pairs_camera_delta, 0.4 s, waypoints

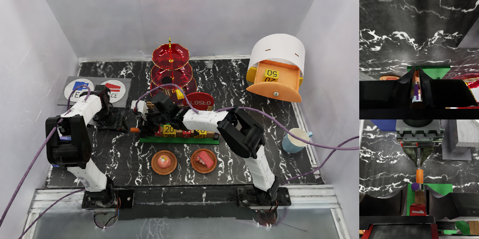R -165 37 979, -87 22 45, 5 -86 51, 40. L -246 45 1014, 11 49 87, 2 -87 49, 5. Camera 940, -2 -51 -86

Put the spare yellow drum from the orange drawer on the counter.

R: position x=+25 y=-24 z=-39 rotation rx=-1.5 ry=+2.6 rz=+1.2 grip=+1 | L: rotation rx=-0.1 ry=+0.0 rz=+0.0 grip=-1
